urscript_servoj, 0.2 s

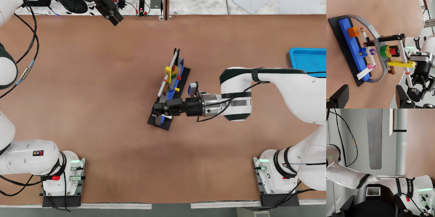R joints 52 -5 9 -148 142 121 -68, 182 58 336, -6 100 -2, 1 -2 -100, 57. L joints 3 22 -20 -80 -39 83 28, 530 213 433, -44 -62 -65, -47 -46 75, 70. Camera -88 36 1046, 36 0 -93, -1 -100 0
servoj([0.9047, -0.0913, 0.1593, -2.5882, 2.4804, 2.1132, -1.1896]) # right
rq_move(88) # right
servoj([0.0545, 0.3826, -0.3445, -1.3992, -0.6784, 1.4469, 0.4871]) # left
rq_move(51) # left

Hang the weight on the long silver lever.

servoj([0.8939, -0.0461, 0.1428, -2.5504, 2.4804, 2.0941, -1.1815]) # right
rq_move(204) # right
servoj([0.0581, 0.3734, -0.3441, -1.4103, -0.6823, 1.4486, 0.4892]) # left
rq_move(50) # left
